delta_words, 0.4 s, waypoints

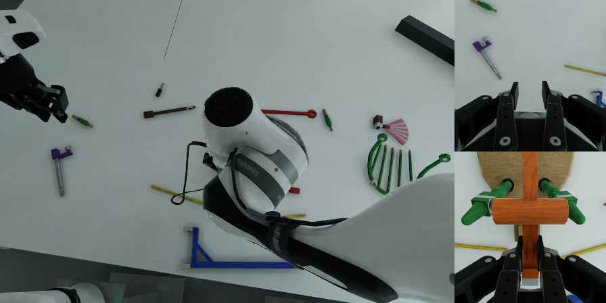R 14 616 249, 2 99 12, 98 1 -22, 17. L -371 443 307, 0 100 0, 100 0 -10, 36. Camera 756, 1 89 45, 100 -1 0

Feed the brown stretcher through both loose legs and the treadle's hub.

R left 6 down 14 away 4 tipaway 1 ccw 1 close 17 L down 2 near 1 tipaway 0
